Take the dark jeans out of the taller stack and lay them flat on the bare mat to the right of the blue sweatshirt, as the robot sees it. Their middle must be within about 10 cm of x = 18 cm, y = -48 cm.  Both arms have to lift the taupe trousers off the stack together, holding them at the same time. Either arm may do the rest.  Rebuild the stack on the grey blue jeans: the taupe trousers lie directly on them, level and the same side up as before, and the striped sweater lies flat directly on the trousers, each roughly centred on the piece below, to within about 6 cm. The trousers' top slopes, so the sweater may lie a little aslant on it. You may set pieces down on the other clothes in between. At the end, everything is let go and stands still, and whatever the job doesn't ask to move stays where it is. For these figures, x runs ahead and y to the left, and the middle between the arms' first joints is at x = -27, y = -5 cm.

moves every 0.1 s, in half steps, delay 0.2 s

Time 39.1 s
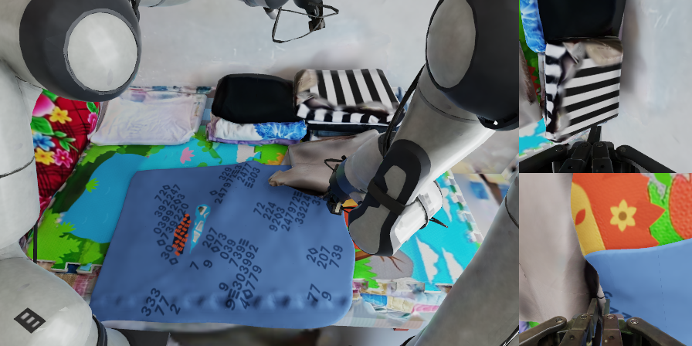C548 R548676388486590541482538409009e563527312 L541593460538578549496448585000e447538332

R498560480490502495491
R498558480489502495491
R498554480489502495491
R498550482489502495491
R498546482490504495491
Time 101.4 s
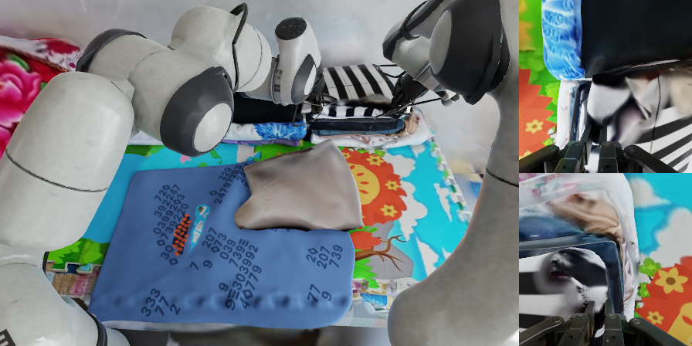C548 R603654456485593534492533406013e578541333 L548654463532584543489459590013e467562342

R489372471 L488384479506494501490
R486374466502504500490 L484384476506494501490
R486376464 L485384474504494500490
R486376460502506500490 L483382472504494500490
R487374456502506502490 L483380472504494498490
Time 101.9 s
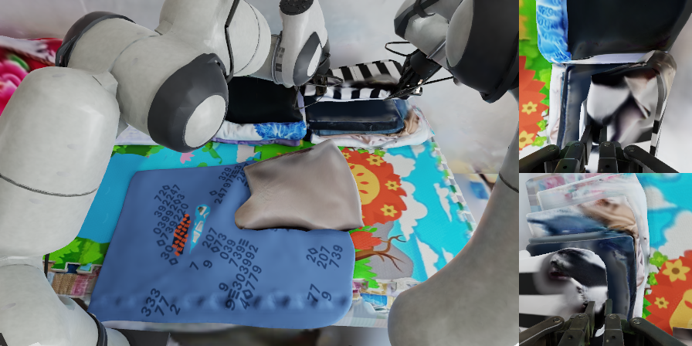C548 R603637457485591538493537407013e578535326 L549637462532583547488455588012e466555337

R487372454502506502490 L483380470506494499490
R485372452502508502490 L483380468506494499490
R485370452502508502490 L483380468506494499490
R485370452502508502490 L483378468506494499490
R481374452502508502490 L479382470504494498490
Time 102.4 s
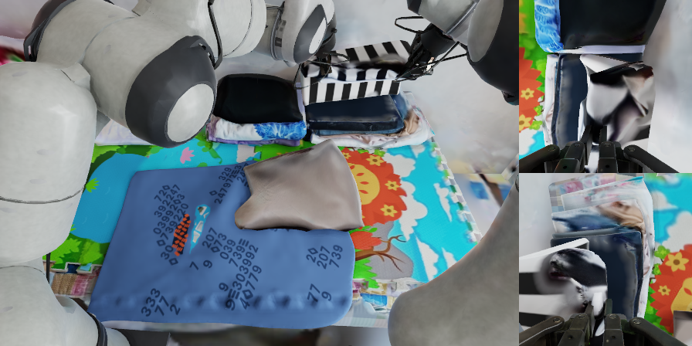C548 R603620455485590541494541409013e577530317 L549619460531581550487451586012e464548331

R477380451502508502490 L475388469504494498490
R467390452500508504490 L465398470504494498490
R461400452500508504490 L457408469502494496490
R449414450498508504490 L445420468502494496490
R439424449498508504490 L437430467500494496490
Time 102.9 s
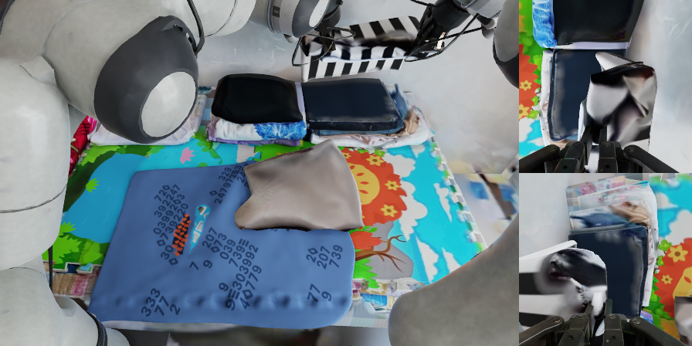C548 R601602452485588544493544410013e577526308 L547602457530579554487448584012e460541326

R427436446496506504490 L423442464500494496490
R417446445496506504490 L414452462498494496490
R408458442494506503490 L404462459498496496490
R400466439494508503490 L398468461
R396470438494508503490 L394472460498500496490
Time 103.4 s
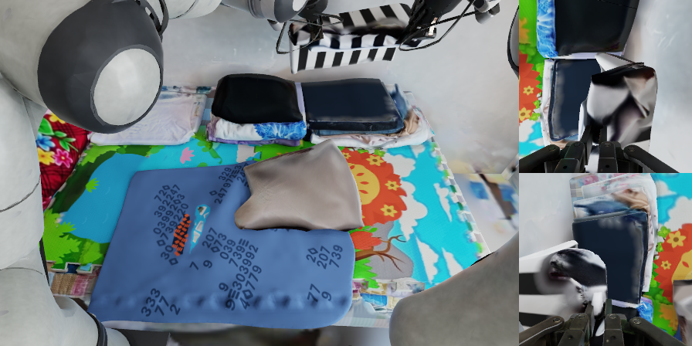C548 R591594450485588544493544410013e576524303 L537595454529579554485448584012e453534321

R396470438496508504490 L393472462
R398470441496508502490 L393472464
R400470443498508502490 L397472465501500494490
R401472445498506502490 L397474467503500492490
R401472447500506500490 L399476469503500492490
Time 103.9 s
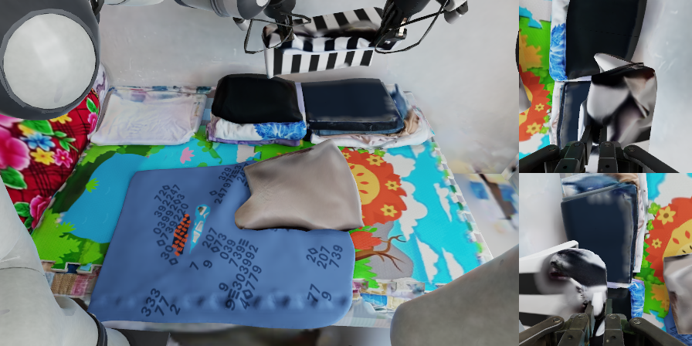C548 R573594445484590541493540409013e574522298 L519594450528581552485450586012e442528315

R403476451500506500490 L400478473503502492490
R404478453500506500490 L400480475503502492490
R406480458500506500490 L402482479503502492490
R408482462500506500490 L405484482501502490490
R409484466500506498490 L407488486501502490490
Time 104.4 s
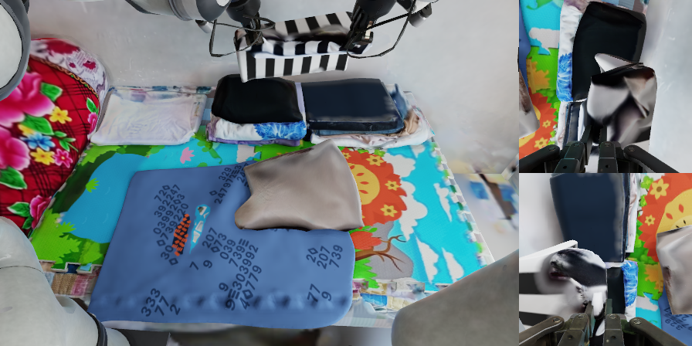C548 R554595442483591539493539408013e572522296 L500595447527582550486451586012e432523309

R410488472500508498490 L407490490501500490490
R412492478502508498490 L406492494503500490490
R411496486502506498490 L408492496503500488490
R411502490500506498490 L408492498503500488490
R410504494500506496490 L405492500503500488490
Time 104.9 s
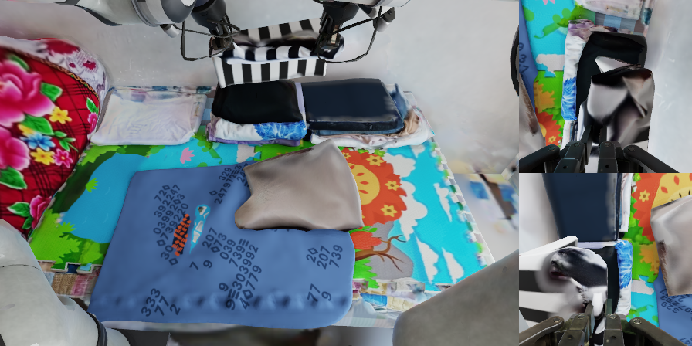C548 R536597439483591538493538408014e569522296 L482599446527583548488453587012e426522306

R410502498500506496490 L405490500503498488490
R409498500500506496490 L403490502503498488490
R409496502 L405488502503498488490
R409496504 L405486504505498489490
R409496504 L405486504505498490490
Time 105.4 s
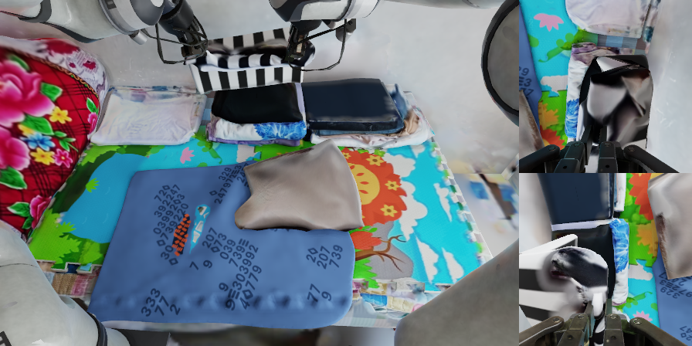C548 R519602439483591538492537407014e565523300 L464603446528584547488455588012e421521304

R409496506 L405486504505498490490
R411496506 L405486504505498490490
R411496506500504496490 L405486504505498489490
R411498508 L405486506505498489490
R411498508 L407488506505498489490
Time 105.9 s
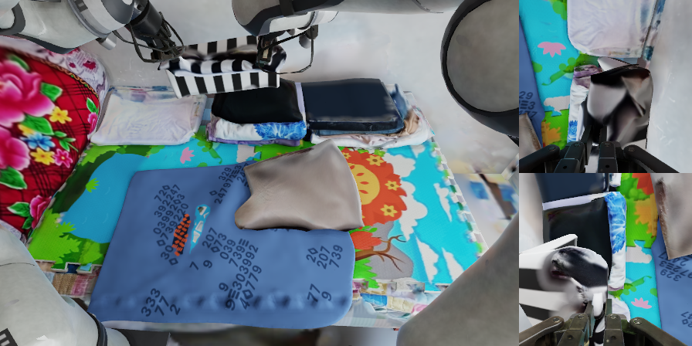C548 R501606440483591537492536407014e561526307 L446608447528585545489456589012e419521304

R412500511501504494490 L409488508505498490490
R414502511501506494490 L410490510505498490490
R422502512501506494490 L418490513505498490490
R432500513501506494490 L428490516505500492490
R452496513501508494490 L450486517505500492490
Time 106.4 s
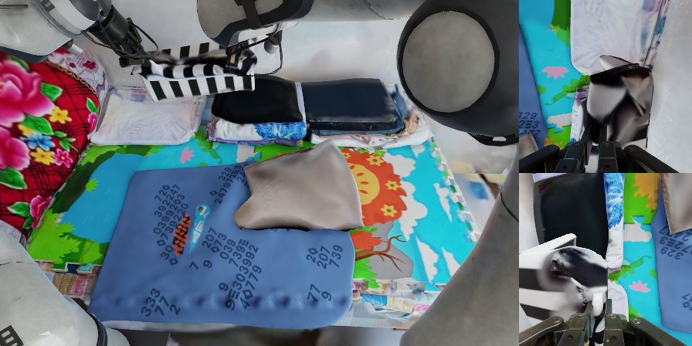C548 R482609440481591536493536407014e555530313 L428611446528585545488457589012e416522304

R464490514501508494490 L462480520505500492490
R474486513501508492490 L470478521505500492490
R476484514503508492490 L474476521505500492490
R483484510503510494490 L480474520505500492490
R485484510503510494490 L482474520505500492490
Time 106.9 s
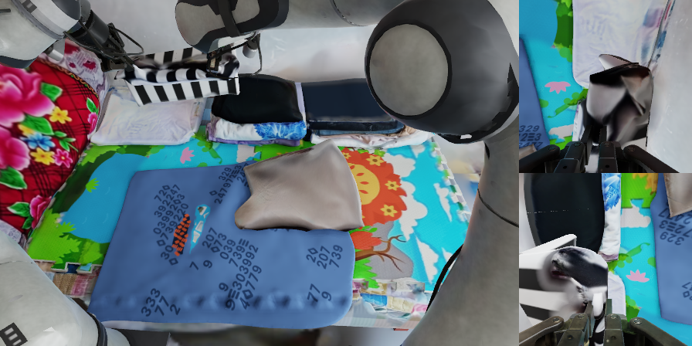C548 R472612440481592535494535406014e550534318 L417614446528585544487458590012e416522306

R489484509503510494490 L486474519505500492490
R489482509503508492490 L486476519507500493490
R489482509503508492490 L486474519507500493490
R489482509503508494490 L486474519507500493490
R489482507503508494490 L486474519507500493490
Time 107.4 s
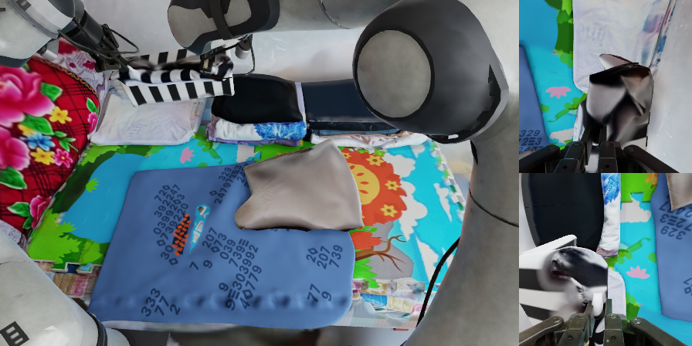C548 R468613441481592535494534406014e548535320 L414614447528586543487458590012e417522307

R493480507503508494490 L492474517507500493490
R499480506503508494490 L496472518507500493490
R501478506503508492490 L500472516507500493490
R504478504505508492490 L500470516507500491490
R504476504505508494490 L500470516507500491490
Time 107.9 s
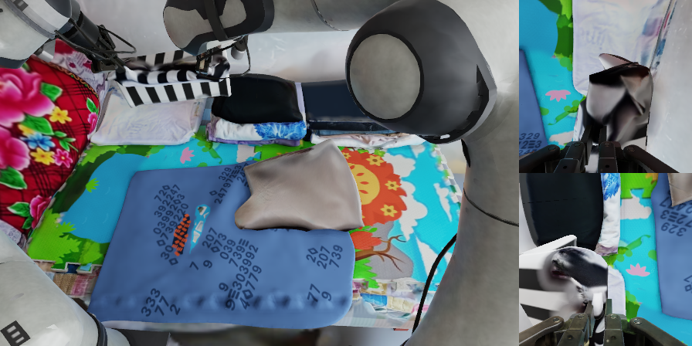C548 R466614441481592535494534406014e547536321 L411615447528586544487458590012e417522308

R504478504505510494490 L500472516507502493490
R504482502503508494490 L502474514505500492490
R506488501500506496490 L503480510
R506496499 L503488506
R504504498 L502492504
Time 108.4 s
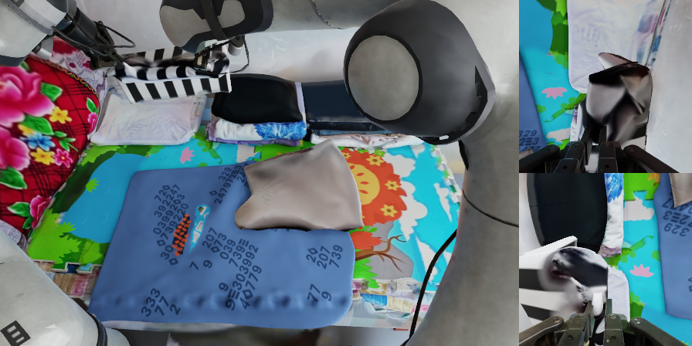C548 R466611442484592537492536407014e546536320 L411613448531584545487457589012e417522308

R504508496 L502496502
R502508496
R502508496
R502506496
R502506496
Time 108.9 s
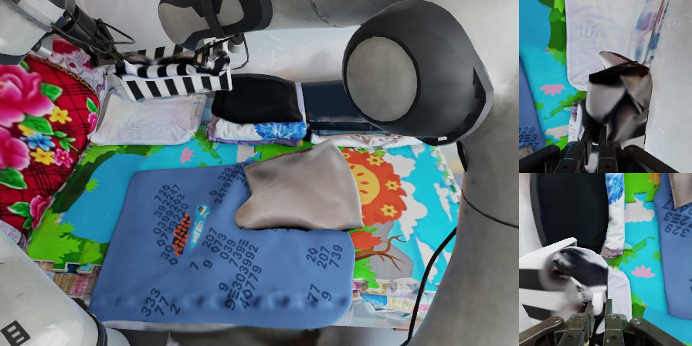C548 R466610442485592537491536407014e546537320 L412612449532583545487456589012e417522308

R502506496
R502504496
R502504496
R502504496
R502502496
R502502496
R500502496
R500502496
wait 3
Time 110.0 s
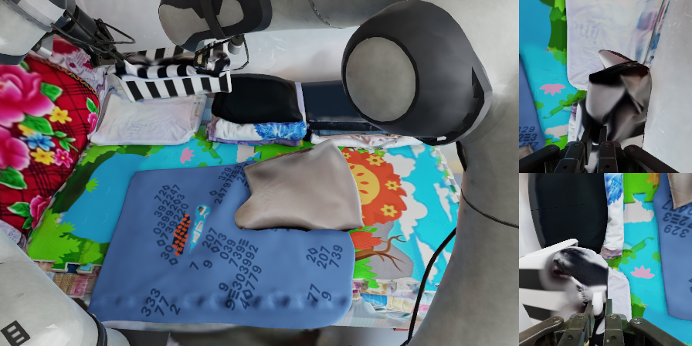C548 R466611442485592537491536407014e546537320 L412612449532583545486457589012e417522308

L498498502
L498498502
L498498502
L498498502
hold
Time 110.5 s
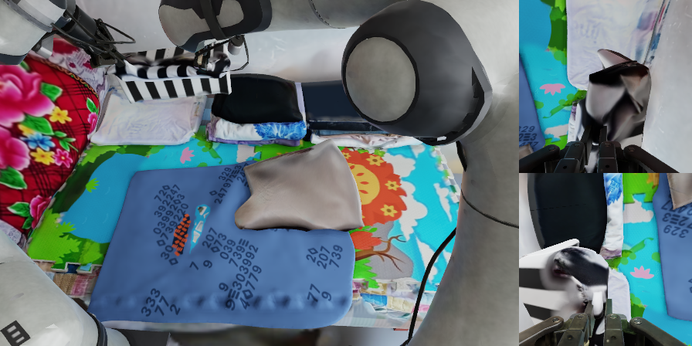C548 R466611442485592537491536407014e546537320 L412612449532583545486457589012e417522308

hold
hold
hold
hold
hold
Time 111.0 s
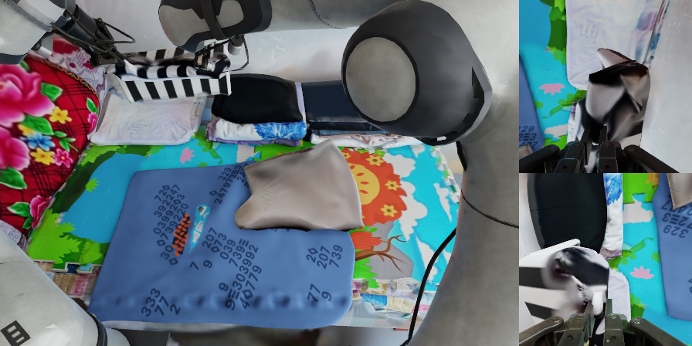C548 R466611442485592537491536407014e546537320 L412611449532583546486457589012e417522308

hold
R501498492 L498502496
R502500486 L497502488
R501502470 L497506472
R501504454 L499508456
R501506432 L497512431
R501506414 L497512413
R503512400498500498490 L499518397500502498490
R504516392496500498490 L500522389
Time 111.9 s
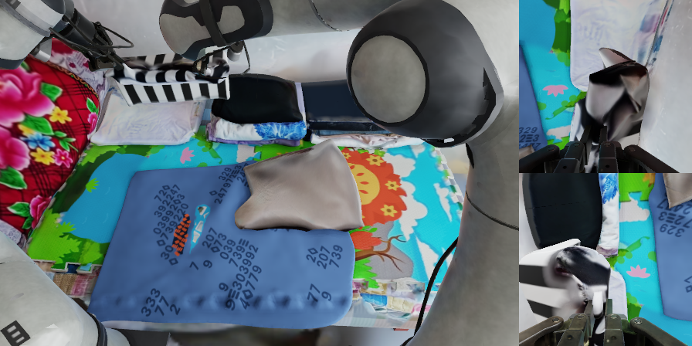C548 R465613438484592537492536407015e547535318 L411613445531584545485457589013e415522305

R505530396 L502534394
R508540404 L503544400500504498490
R509558418498500500490 L505558414
R508570428496500500490 L504570426
R508580443 L503580440502506500490
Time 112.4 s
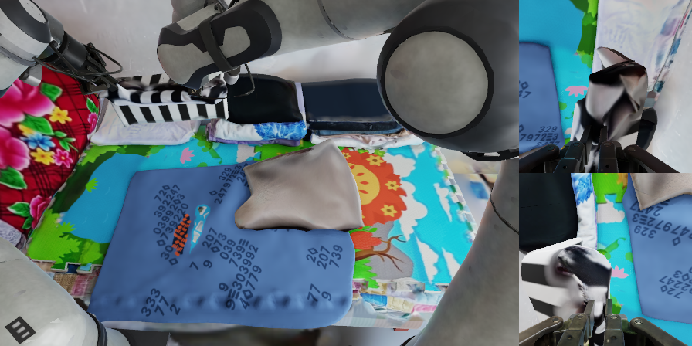C548 R465619422484592535492534406015e549530310 L410620430533583544483459590013e407521293

R505584452 L502586448502508500490
R506558466 L502560464504508498490
R505560470496502500490 L501560468502508500490
R503564474 L499564470502506500490
R501568468 L498570464502506500490
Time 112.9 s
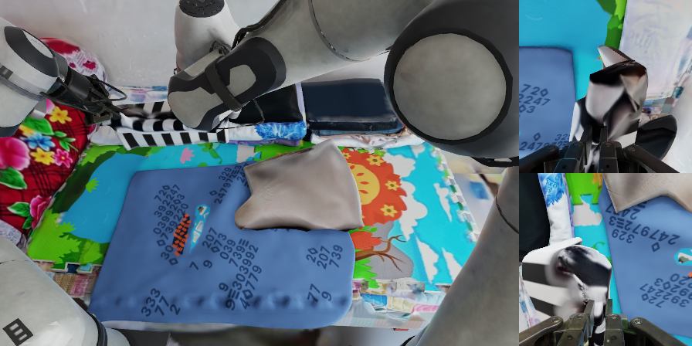C548 R465633413484593533492532406015e549529308 L411633420534584543483461590013e404521291

R498574460496500498490 L495574455502506500490
R495568451494500497490 L492568445500508502490
R496560445 L493558439500508502490
R497550439496500500490 L493546433502508500490
R497542433496500500490 L494540427502506498490
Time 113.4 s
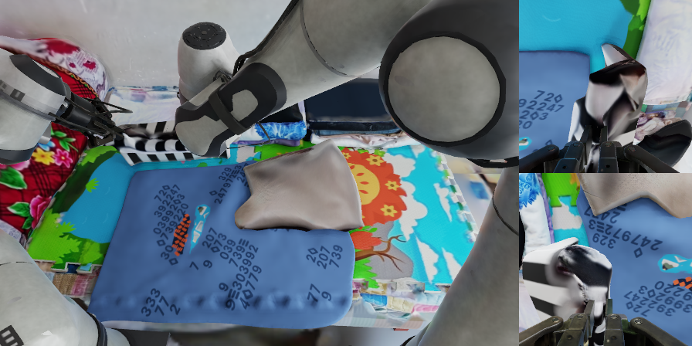C548 R465644405484594531493530405015e548529308 L411645413536583542483462591013e403522293

R500540430 L495540419502506496490
R502538426494502499490 L497538415503504494490
R502540426494502499490 L497542417505504494490
R504542428494502499490 L501544420505504492490
R505548436494504499490 L502548428505504492490
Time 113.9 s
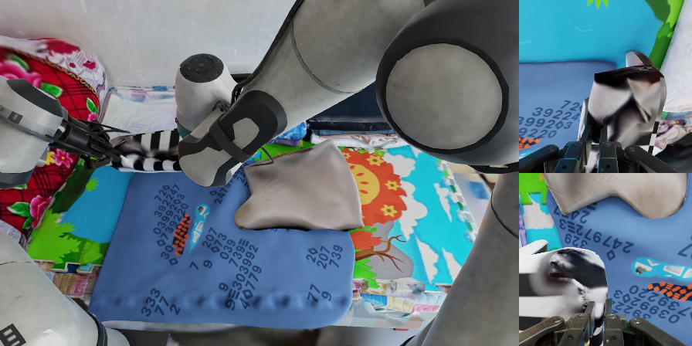C548 R464654393483595528494527404013e547530307 L410654401536585538484465592013e401522291

R508552443494504499490 L503550436505506492490
R509558455496504500490e476508495 L506552448507506493490e469510507
R508564463e468512501 L505554456507506495490e473508523
R507570473496504500490 L502558466506506497490
R502572478494504499490 L499558472502506498490
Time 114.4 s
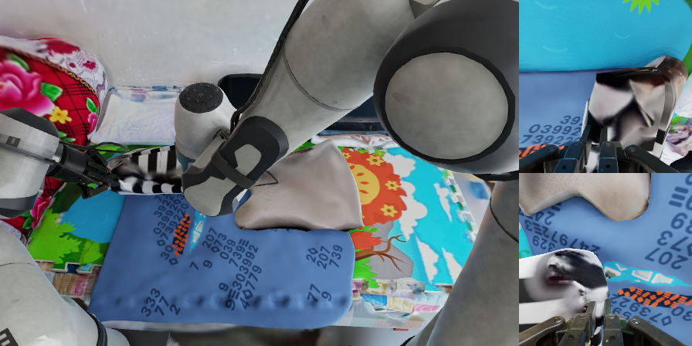C548 R464662381483595525495524403012e545530306 L410664389540584538483466593013e397523290

R501560488494504499490 L498546482502506500490
R500554496496506500490e461522510 L497538490502508502490
R498548500496506502490e459522506 L496530498504508502490
R496542500 L494528499504508502490
R494536499 L496524498504510504490e505504531
